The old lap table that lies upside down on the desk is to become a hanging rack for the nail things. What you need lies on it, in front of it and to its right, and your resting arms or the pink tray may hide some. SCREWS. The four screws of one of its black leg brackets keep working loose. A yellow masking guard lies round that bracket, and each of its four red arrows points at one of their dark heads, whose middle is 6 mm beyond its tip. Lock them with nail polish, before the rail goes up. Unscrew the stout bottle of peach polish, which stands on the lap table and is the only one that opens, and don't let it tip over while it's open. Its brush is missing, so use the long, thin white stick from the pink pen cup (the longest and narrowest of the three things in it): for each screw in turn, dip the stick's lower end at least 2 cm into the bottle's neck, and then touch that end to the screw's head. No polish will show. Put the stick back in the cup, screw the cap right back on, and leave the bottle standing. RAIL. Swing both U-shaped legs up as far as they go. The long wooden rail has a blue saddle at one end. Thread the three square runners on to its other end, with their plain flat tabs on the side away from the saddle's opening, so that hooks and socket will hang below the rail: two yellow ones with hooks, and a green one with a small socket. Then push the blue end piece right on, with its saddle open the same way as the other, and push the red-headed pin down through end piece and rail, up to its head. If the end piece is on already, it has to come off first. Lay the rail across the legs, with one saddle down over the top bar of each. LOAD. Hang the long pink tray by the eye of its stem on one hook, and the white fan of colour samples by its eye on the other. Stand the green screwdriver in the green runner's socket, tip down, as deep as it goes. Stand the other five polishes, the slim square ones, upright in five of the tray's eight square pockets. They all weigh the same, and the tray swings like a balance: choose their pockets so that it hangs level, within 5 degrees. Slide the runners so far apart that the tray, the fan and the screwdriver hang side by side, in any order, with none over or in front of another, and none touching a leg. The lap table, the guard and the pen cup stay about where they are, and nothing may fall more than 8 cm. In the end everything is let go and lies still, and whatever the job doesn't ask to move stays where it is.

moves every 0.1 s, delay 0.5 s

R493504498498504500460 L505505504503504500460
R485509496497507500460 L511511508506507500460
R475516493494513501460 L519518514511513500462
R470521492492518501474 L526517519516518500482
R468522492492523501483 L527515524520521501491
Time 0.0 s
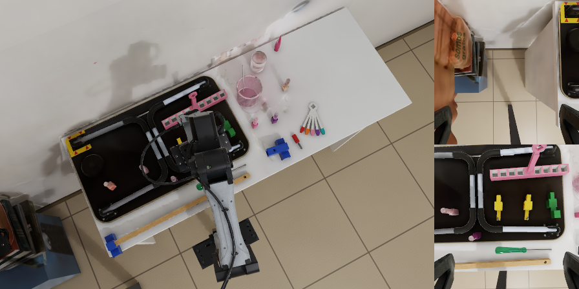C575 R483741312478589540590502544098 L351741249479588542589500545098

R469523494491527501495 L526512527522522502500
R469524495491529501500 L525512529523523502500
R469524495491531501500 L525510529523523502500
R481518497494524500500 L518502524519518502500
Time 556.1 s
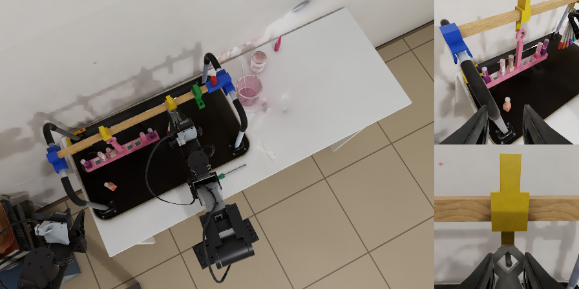C575 R464756342457488589590499544028 L405741268507545589600500492033

hold
R500502500499500500514 L511499509501503500527
R500502500499500500513 L522498518502505499527
R503502495500500500509 L531496527503508499515
R506502490 L534493532504508498500
R508500486 L534487533507507498500
R510492484 L535481532509508497500
R510488484504500501500 L536478533510509496500
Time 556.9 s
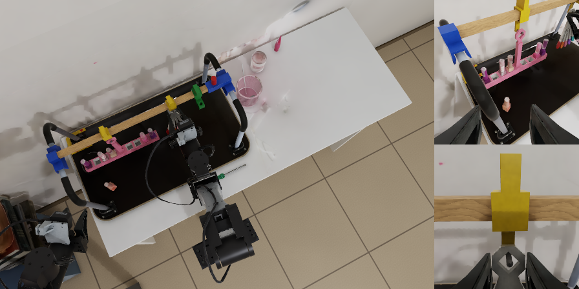C575 R464757342457488589590499544041 L409742270511546588599500488059

R510491484503500501500 L535479534509509496500
R510496487501499498500 L537481533509510497500
R509499489500498496500 L539482532508510498500
R508501491499497494500 L539482532508510498500
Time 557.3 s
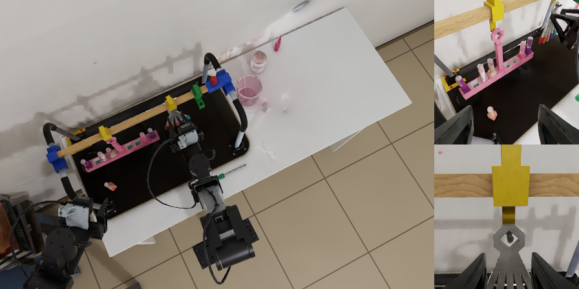C575 R466759338456490589590499544041 L420745280518546587598500479059

R506505491498495490495 L539482533508510498500
R505509491496493487495 L538483532508510497500
R505511490495492486500 L538484531508510498500
R504514490494490484500 L539485531507509498500
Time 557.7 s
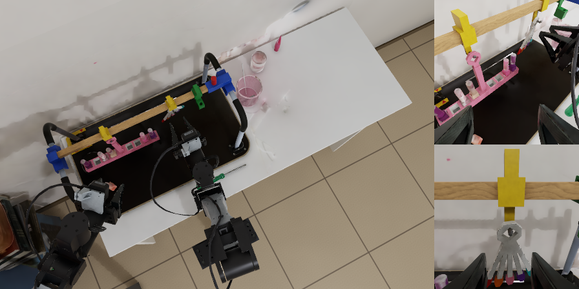C575 R468758334456490589590498544041 L431744290527543586596499471059

R502515489493489482500 L539485531507508498500
R501511491494490484500 L532486525506507498500
R500508490495488483500 L526488521505505499500
R502510490494487481500 L523489518504504499500
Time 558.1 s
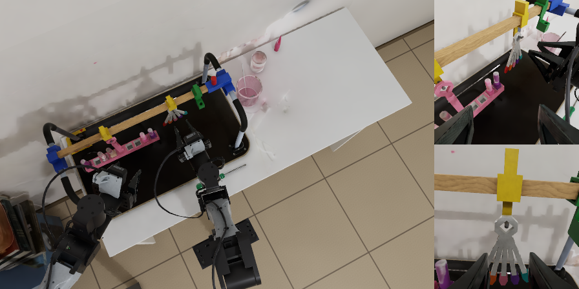C575 R471760332452496587587490548037 L441742298534540585593499464060

R504512489493487479500 L517490513503503499500
R504512486493486478500 L511493508503502499500
R504514484492485478500 L505495503
R504516483491485477500 L504495503
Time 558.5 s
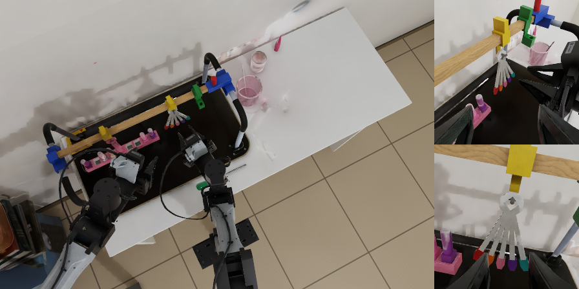C575 R472765329444512582579479557037 L452741307539536584591499458060

R505517482491485477500 L504495503
R505518481491484477500 L504496503
R507520480490485477500 L504496502
R507520480490485477500 L504497502
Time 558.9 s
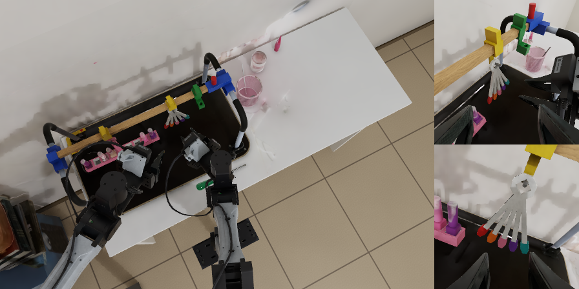C575 R474768327440530574567467567037 L454740309541535584590499457060

R508518480490485477500 L503498501
R510517481490486477500
R511517481490487476500
R512517480491487476500
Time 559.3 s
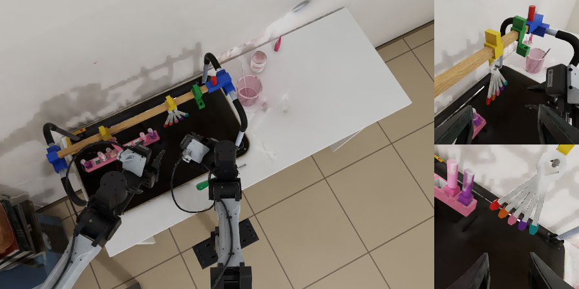C575 R476773324440547565551460576037 L455739310541534585590499457060

R512517479491487476500
R511517479490487476500
R511516479490487476500
R512515480491487476500
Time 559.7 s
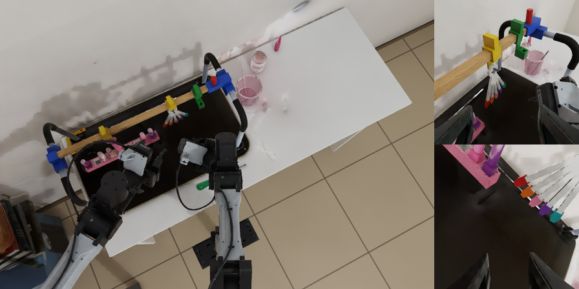C575 R478778321444565551530458586036 L455738310542533585590499456060

R514514480491487475500
R514514480491487475500
R515513481491487475500
R516513481491488475500
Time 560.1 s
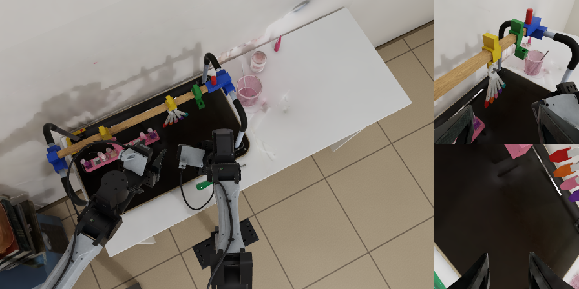C575 R481783316455581539510461592036 L455738310542533585590499456060

R516512481491488475500
R517512481491488475500
R517511482491488476500
R518510483491489476500
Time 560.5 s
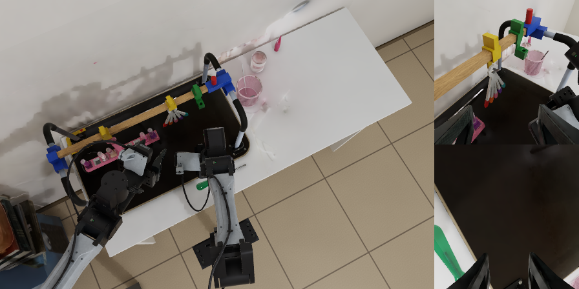C575 R483789312471592528488468594036 L455738310542533585590499456060

R518510482492490478500
R518509482493492482500
R517509482494494485500
R515509482494496489500
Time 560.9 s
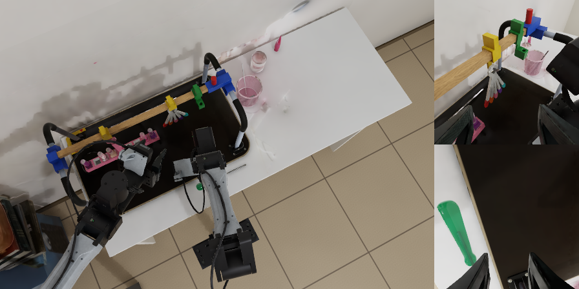C575 R486794308490598518470480593036 L455738310542533585590499456060

R513508483494497491500
R511507485495498493500
R510506485495498494500
R509507485496498495500
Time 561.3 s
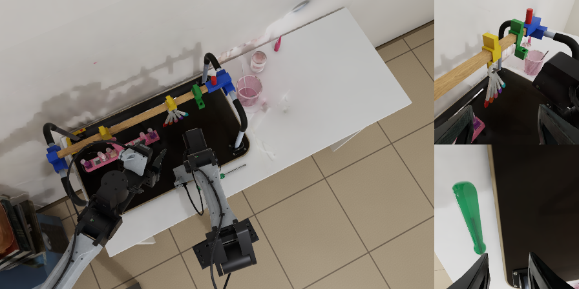C575 R489798306506599514459490591036 L455738310542533585590499456060

R508506487496498496500
R507504488497498496500
R505501491498498497500
R504499493498499498500
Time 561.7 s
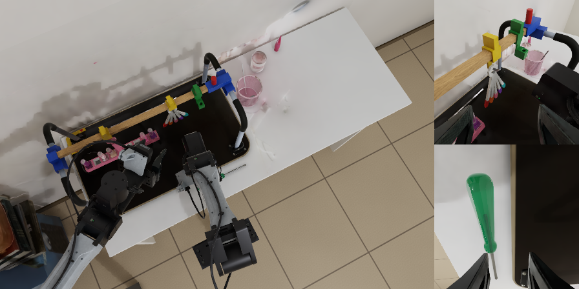C575 R492801302512599511457495590036 L455738310542533585590499456060

R503498494
R503497494
R503497493
R503497493
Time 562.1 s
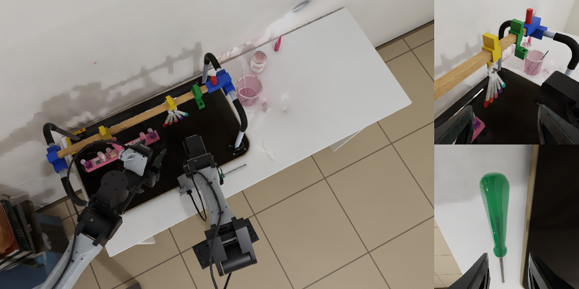C575 R493803301514599509456498590036 L455738310542533585590499456060

R503497493
R503497494
R502498495
R501499497
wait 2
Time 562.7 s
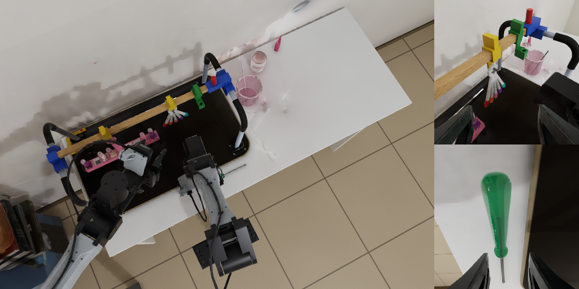C575 R493803300515599509456498590036 L455738310542533585590499456060

hold
hold
hold
R501508502
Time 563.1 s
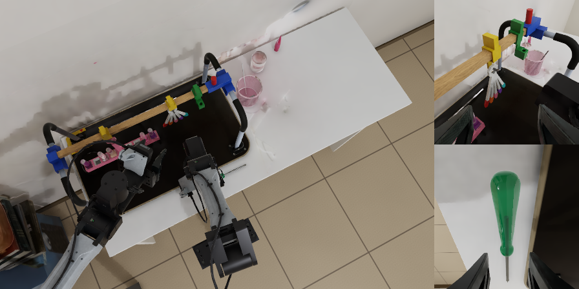C575 R494802299515599508455500590036 L455738310542533585590499456060

R503515503
R504521503
R504517503
R503516505
R503514506
R504516505
R504516504
